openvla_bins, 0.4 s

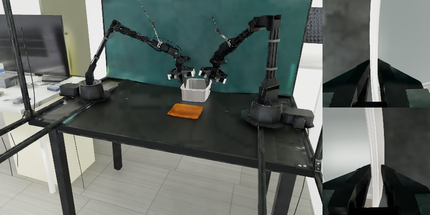R 274 -117 1485, -16 79 60, 92 34 -21, 6. L 134 -128 1530, 26 85 46, 92 -8 -38, 4. Camera 522, 0 -92 -38

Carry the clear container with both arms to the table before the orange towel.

127 127 128 129 129 128 83 127 127 128 128 126 127 82
